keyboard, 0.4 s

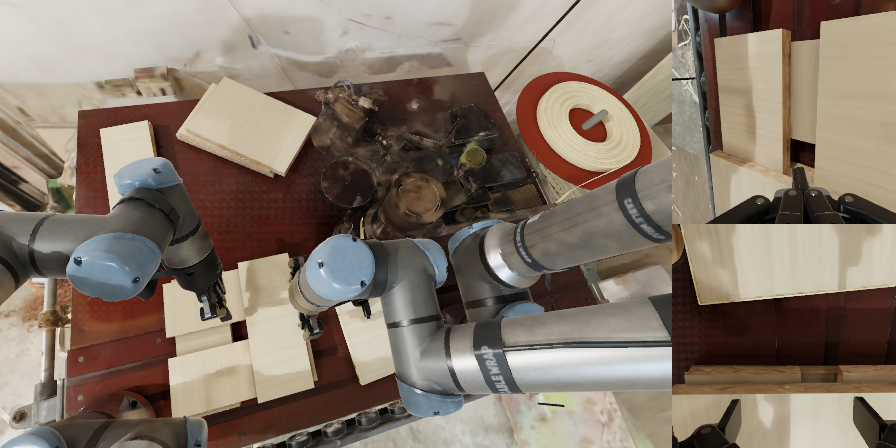R -3 676 71, -17 98 -4, 24 0 -97, 88. L -143 662 42, 22 82 -53, -20 57 80, 0. Camera 747, 10 93 34, 99 -11 0

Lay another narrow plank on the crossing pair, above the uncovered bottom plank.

R> a15 r1 w15 L> a15 r1 w15
